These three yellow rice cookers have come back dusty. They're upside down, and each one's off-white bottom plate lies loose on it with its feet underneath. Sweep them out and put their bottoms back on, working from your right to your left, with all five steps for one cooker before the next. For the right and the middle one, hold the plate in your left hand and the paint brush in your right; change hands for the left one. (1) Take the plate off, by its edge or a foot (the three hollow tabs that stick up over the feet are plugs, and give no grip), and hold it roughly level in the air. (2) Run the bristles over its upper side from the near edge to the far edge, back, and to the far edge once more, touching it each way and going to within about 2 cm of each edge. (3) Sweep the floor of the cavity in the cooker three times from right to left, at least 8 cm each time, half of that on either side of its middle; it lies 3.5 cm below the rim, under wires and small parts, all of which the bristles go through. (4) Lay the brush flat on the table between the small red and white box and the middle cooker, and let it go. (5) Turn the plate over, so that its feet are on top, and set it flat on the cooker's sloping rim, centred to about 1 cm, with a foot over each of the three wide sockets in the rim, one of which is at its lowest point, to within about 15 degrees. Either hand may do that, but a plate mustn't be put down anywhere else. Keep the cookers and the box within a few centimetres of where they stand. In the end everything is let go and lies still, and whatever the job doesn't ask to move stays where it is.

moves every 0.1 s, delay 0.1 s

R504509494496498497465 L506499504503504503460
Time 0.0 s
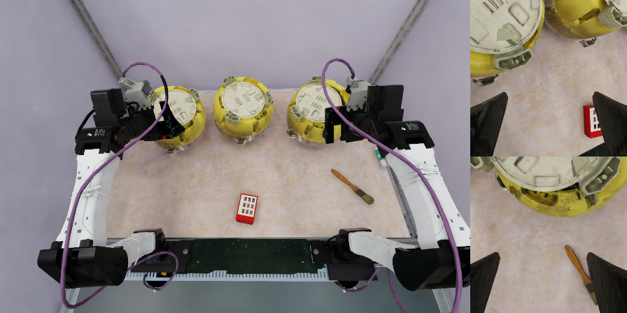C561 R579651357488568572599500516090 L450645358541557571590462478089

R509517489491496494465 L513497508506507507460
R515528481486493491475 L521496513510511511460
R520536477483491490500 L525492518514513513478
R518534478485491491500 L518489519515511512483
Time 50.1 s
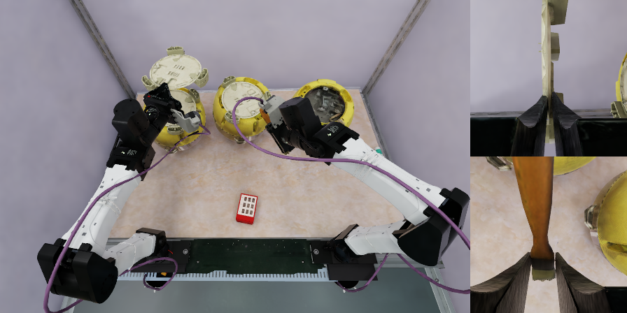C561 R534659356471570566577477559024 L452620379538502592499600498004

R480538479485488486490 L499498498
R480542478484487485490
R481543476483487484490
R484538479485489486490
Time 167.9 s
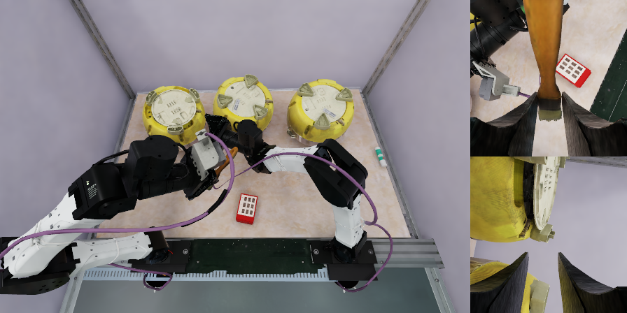C561 R472660377412504548492401494030 L488633311572554544543514411024

R493509500496500497500
R494512501496500497500
R494515501495501496500
R493517499495500496500
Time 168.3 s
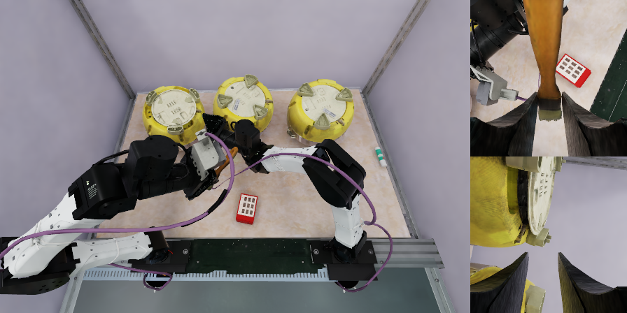C561 R471659377412504548492401493030 L488633311572554544543514411024

R493516499495500496500
R495513500496500497500
R498511500496501497500
R499509500496501497500
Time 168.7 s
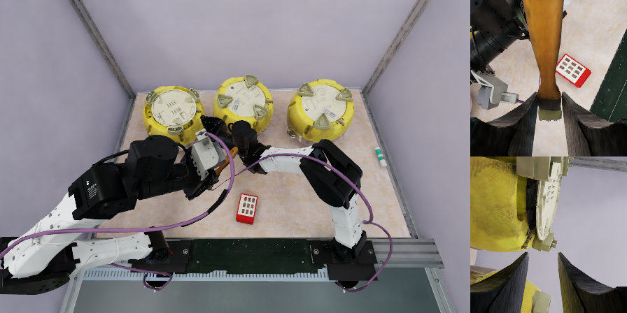C561 R469661377412506548491401495030 L488633311572554544543514411024

R499508500497500498500
R499507500497500498500
R499506500497500499500
R497505501
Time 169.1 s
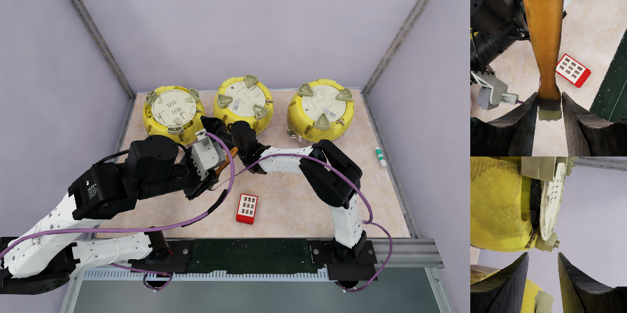C561 R469662377413507548489401496030 L488633311572554544543514411024

R494504503
R493502503
R493502503
R493501503
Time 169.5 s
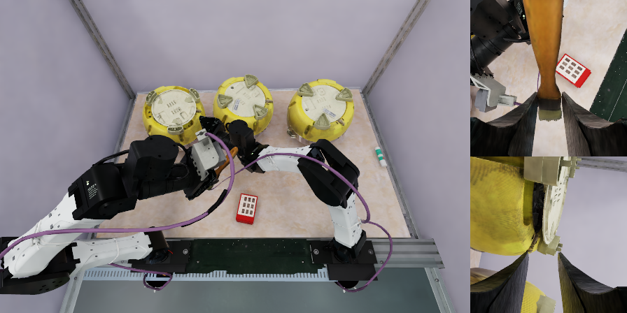C561 R467663378413508548489401497030 L488633311572554544543514411024

R494501503
R493500504
R493501504
R493501504
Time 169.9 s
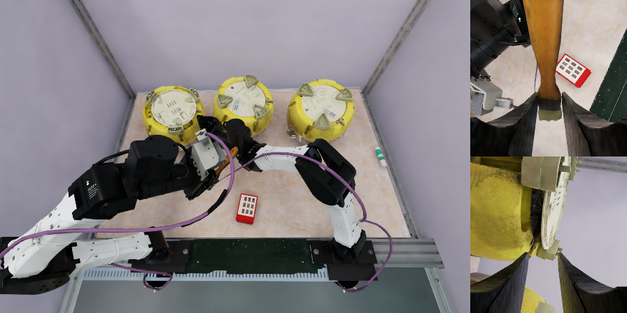C561 R465663379413509548489401497030 L488633311572554544543514411024

R493501504
R493501504
R493501503
R493501503
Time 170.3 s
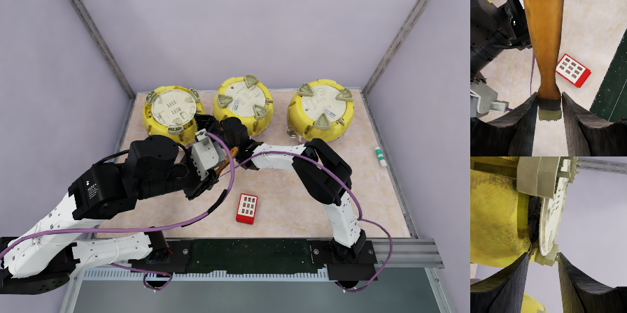C561 R463662380413508548489401497030 L488633311572554544543514411024

R493502503
R493501503
R493501504
R493501504
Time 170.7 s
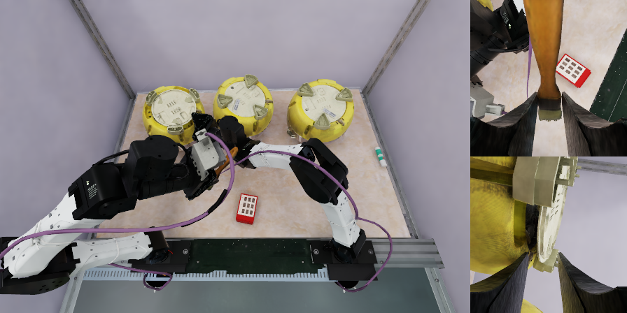C561 R460662381413509548489401497030 L488633311572554544543514411024

R493501503
R493501503
R493501503
R493501504
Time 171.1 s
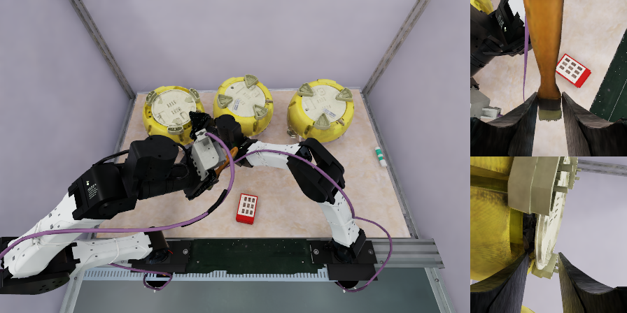C561 R458662382413509548489401497030 L488633311572554544543514411024

R493501504
R493502504
R493502503
R495502502
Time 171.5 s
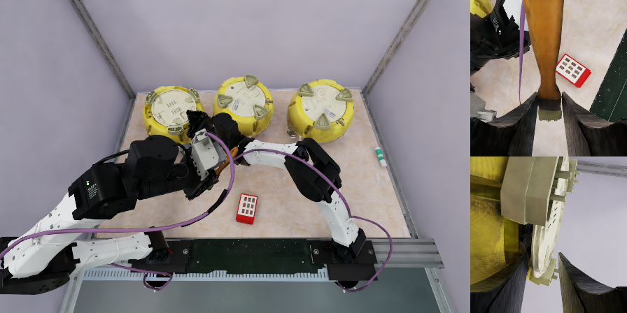C561 R456662384413508548489401497030 L488633311572554544543514411024

R498502501
hold
hold
hold
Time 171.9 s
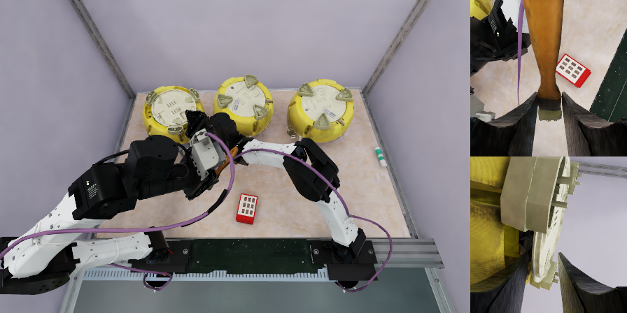C561 R455662384413509548488401497030 L488633311572554544543514411024

hold
R500500500499500500470
R500500500500500500470
R500500500500500500482
R501506500499500498493
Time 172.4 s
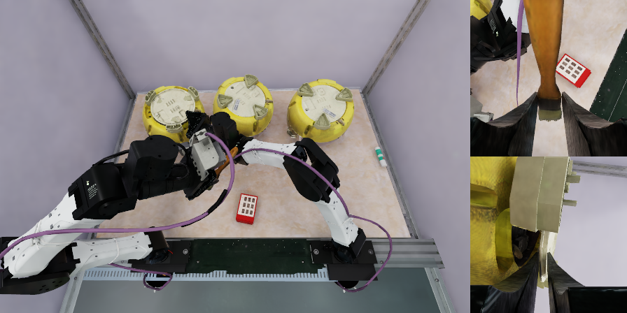C561 R455660384412507548490401496007 L488633311572554544543514411024

R501510499498500497493
R501511499498500497494
R502503499500500501494
R502496499501499504494
R503488499503499508494
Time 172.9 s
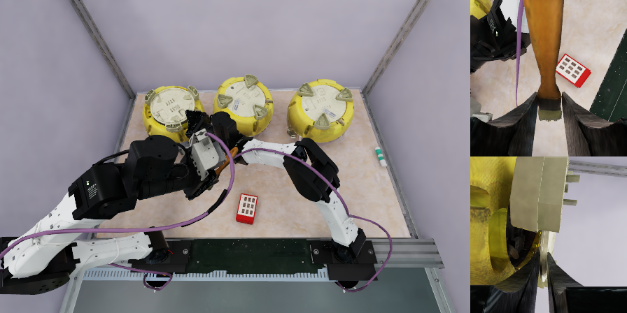C561 R455659384412505548491400495006 L488633311572554544543514411024

R503483498505499511494
R504480498505499512495
R504478498506498513500
R504472498508498515500
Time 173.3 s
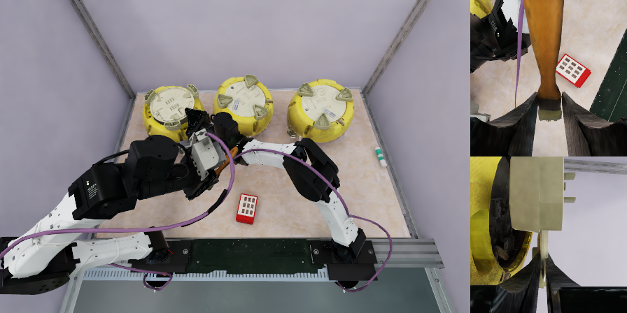C561 R455656384412499548498400494004 L488633311572554544543514411024

R504464498510498517500
R517457493509498513496
R529449487507498509496
R533447484505497506496
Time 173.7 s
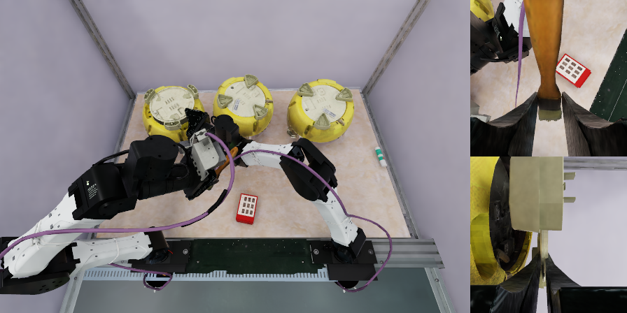C561 R455657384412495548503400494004 L488633311572554544543514411024

R540440480504497504496
R545440481504498504496
R551445479504498503496
R539451484505498504496
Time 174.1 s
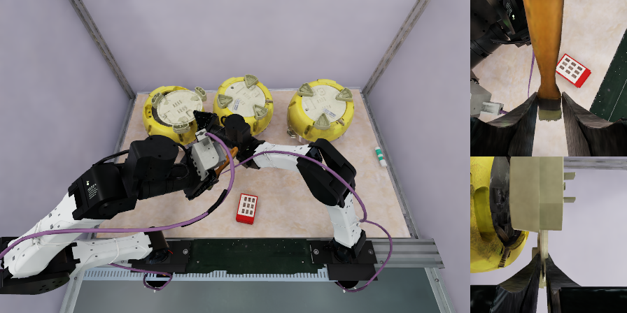C561 R465653378411500546499400498004 L488633311572554544543514411024

R538454483505498504496
R538459481504498504496
R545465477503498502496
R537461482505498504496
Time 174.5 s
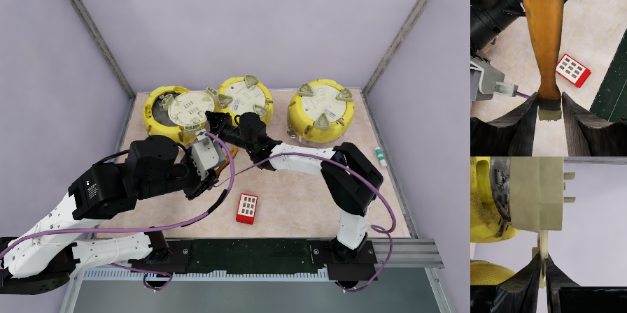C561 R475650373411505546495400502004 L488633311572554544543514411024

R537458482506499506496
R538461481506499506496
R544468476504499504496
R536467482505499505496
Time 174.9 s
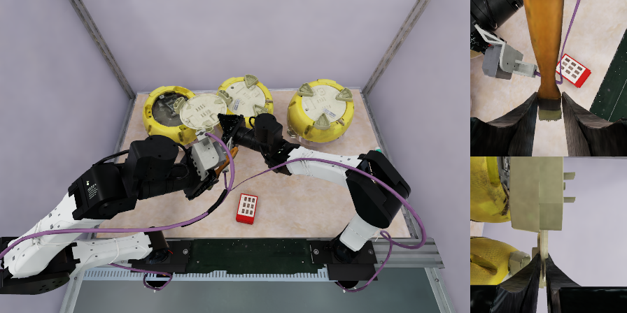C561 R486648368412509546493400504004 L488633311572554544543514411024

R536464481506499506496
R536467479506499506496
R542474475505500505496
R534472481506500506496
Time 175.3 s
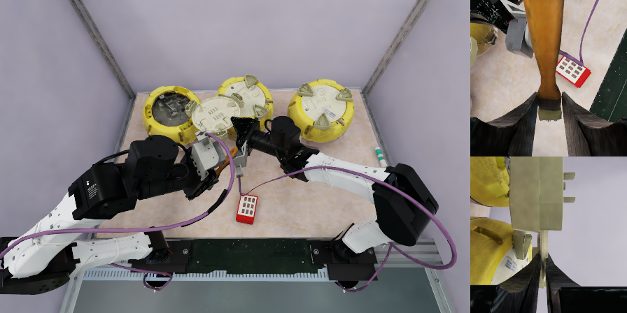C561 R497646363413510547492401506004 L488633311572554544543514411024

R533469480507500507496 L506491508501500497490
R534472479507500506496 L512482517501500494490
R534478478506500505496 L515477520501500492490
R530476480506500506496 L519467524502501488490
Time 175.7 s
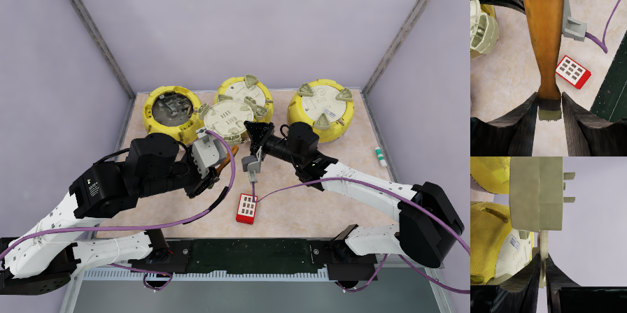C561 R507644358414510549493401507004 L489632313572553544545513412024

R524476484507500506496 L523464523503504486490
R521481485506499505496 L524459525504505485490
R517484489506499505496 L520462519504505486490
R511482492506499505496 L521463520504506486490
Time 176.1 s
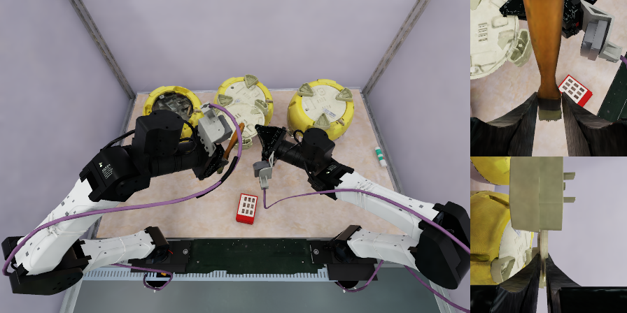C561 R514643353414509551494400507004 L495626322576547545548507412024

R505480494507498505496 L520465523504507486490
R503480495507498505496 L522462529504507485490
R503479495507498505496 L518467523504507487490
R503479496507499505496 L517471521504507488490
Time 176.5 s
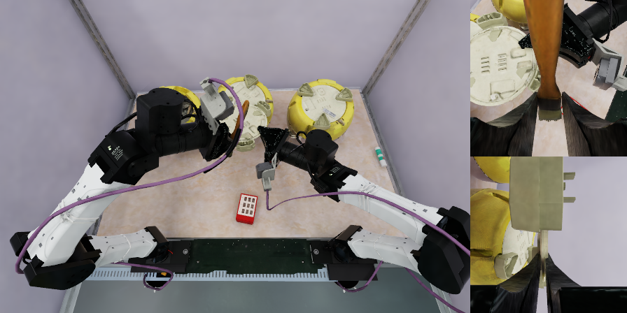C561 R516643353414509551494400508004 L501619331581538544547503412024

R503479496507499505496 L513475519504507489490
R502482498506499504496 L511476522504506489490
R501487500505500503496 L510478521503505490490
R501492501503500502496 L508481514503505491490
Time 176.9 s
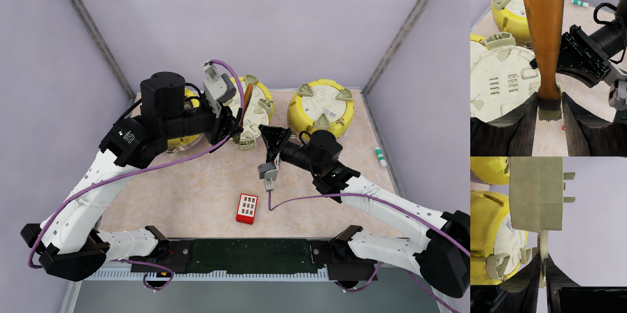C561 R516640352414505550497400504004 L504616339585532542544500410024

R500496501 L507483509503505492490
L506486506503504494490
L505489506503503495490
R500502500 L505494508502502496490
